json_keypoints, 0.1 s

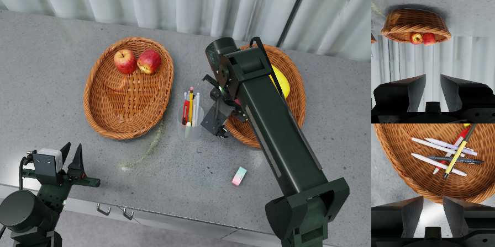R 458 -70 141, 26 -13 -96, -56 -83 -4, 29. L 284 292 159, 98 -1 -19, 0 100 -1, 24. Camera 93 10 775, 42 5 -90, 14 -99 1
{"right": {"points": [426.6, -54.4, 255.9, 471.2, -49.6, 142.0, 444.0, -90.3, 140.1]}, "left": {"points": [165.8, 293.0, 181.9, 283.6, 314.6, 158.6, 283.5, 270.2, 159.0]}}

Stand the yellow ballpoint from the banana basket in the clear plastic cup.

{"right": {"points": [443.0, -81.3, 252.2, 483.1, -79.3, 136.5, 450.6, -116.0, 135.0]}, "left": {"points": [165.8, 293.0, 181.8, 283.6, 315.0, 158.4, 283.4, 269.9, 158.8]}}
